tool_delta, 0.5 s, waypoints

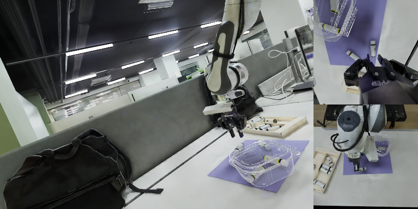R 276 318 789, -1 100 1, -61 -1 79, 38. Camera 393, -2 6 100, 93 37 0

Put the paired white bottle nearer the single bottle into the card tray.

R510509504502500491501
